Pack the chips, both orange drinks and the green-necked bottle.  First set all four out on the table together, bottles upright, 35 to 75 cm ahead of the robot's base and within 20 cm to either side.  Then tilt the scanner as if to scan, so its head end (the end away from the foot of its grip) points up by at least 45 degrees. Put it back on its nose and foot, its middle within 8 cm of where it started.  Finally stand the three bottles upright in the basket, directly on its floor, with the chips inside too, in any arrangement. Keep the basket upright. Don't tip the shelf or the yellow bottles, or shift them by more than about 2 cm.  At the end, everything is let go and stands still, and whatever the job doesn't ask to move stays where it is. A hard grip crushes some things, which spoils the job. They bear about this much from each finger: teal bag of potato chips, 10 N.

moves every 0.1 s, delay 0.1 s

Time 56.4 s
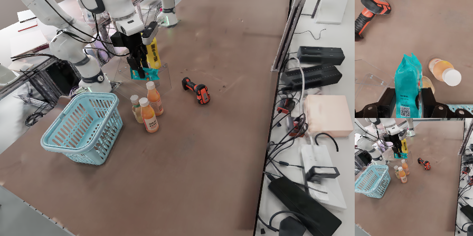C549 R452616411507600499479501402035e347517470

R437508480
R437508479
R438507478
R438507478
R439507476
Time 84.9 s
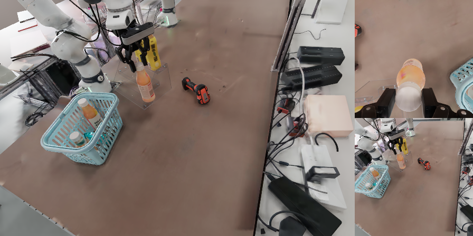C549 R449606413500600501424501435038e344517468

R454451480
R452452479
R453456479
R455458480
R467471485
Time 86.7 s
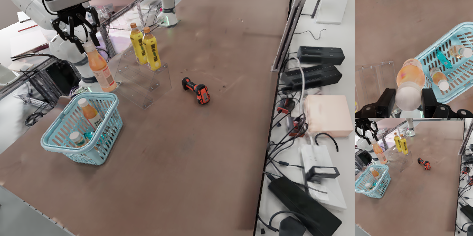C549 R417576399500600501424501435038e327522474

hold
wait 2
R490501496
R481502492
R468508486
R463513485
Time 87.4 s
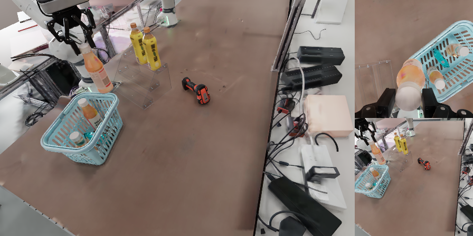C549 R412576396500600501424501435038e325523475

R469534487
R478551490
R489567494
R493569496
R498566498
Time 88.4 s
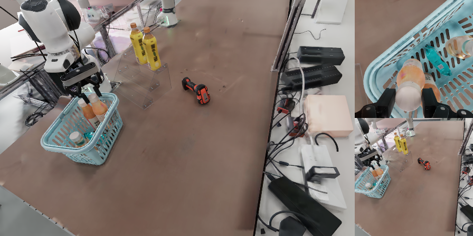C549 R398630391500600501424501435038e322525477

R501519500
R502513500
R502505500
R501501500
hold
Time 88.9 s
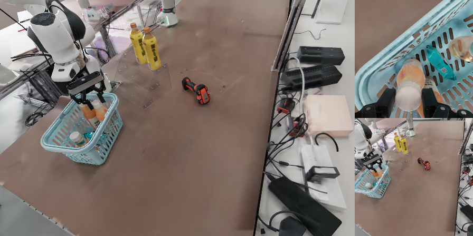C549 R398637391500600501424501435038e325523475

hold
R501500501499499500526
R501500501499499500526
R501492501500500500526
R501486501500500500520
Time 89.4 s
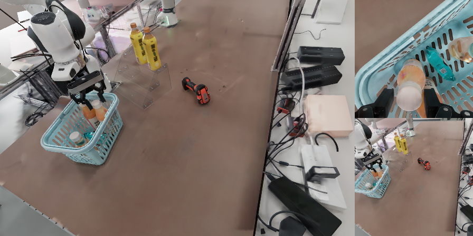C549 R399636390500600500424500435047e324524475

R500470502501500500514
R500460504501500500507
R500453503
R500456503
R501469503
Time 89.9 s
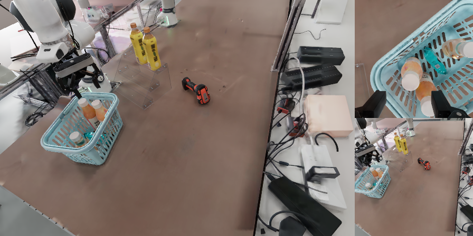C549 R398617390500600500424500435064e319527479

R500480503
R501494503
R501500502
R501503502
R500503502
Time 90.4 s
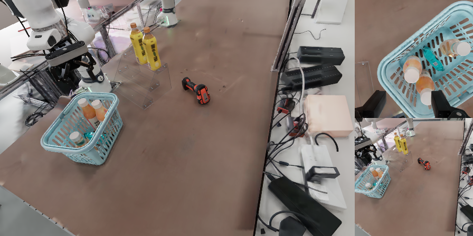C549 R399609390500600500424500435064e319527480

R500503502
R500502501
hold
hold
hold
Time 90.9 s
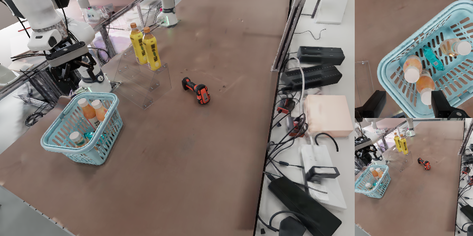C549 R398610391500600500424500435064e319527480

hold
hold
hold
hold
hold
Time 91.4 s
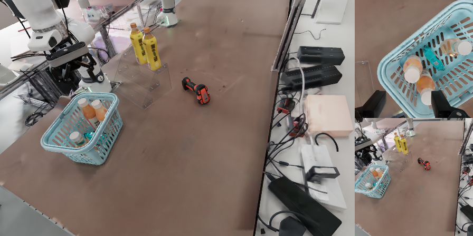C549 R398610391500600500424500435064e319527480

hold
hold
hold
hold
hold
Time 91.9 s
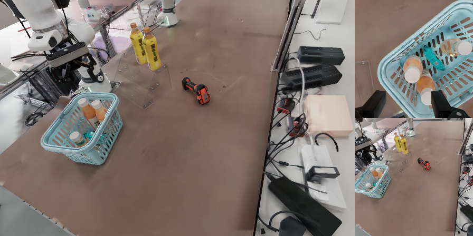C549 R399610391500600500424500435064e319527480

done
